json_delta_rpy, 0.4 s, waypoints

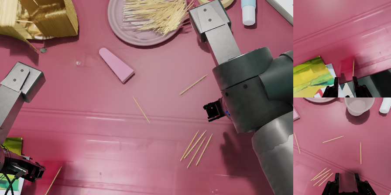R 388 -194 72, 21 13 -97, 36 -93 -4, 31. L 283 138 69, 10 -3 -99, -38 -93 -1, 30. Camera 148 -203 862, 30 17 -94, 6 -98 -17

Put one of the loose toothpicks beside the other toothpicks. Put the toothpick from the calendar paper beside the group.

{"right": {"position": {"x": 55.3, "y": -23.8, "z": -33.3}, "rotation": {"roll": -7.8, "pitch": 12.5, "yaw": 2.2}, "grip": 0.42}, "left": {"position": {"x": -16.7, "y": -23.0, "z": -29.0}, "rotation": {"roll": 1.7, "pitch": 6.2, "yaw": -3.1}, "grip": 0.41}}
